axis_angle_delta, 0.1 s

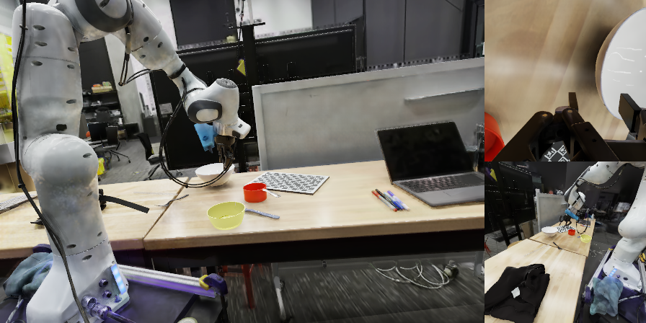R 578 -107 117, 35 31 -88, 69 55 47, 48. Camera -394 -567 395, 90 35 -25, 33 -93 -12

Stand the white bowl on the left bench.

position: 1.2 0.8 -0.5; rotation: 0.18 -0.78 0.59 2.7; gripper: 4.8
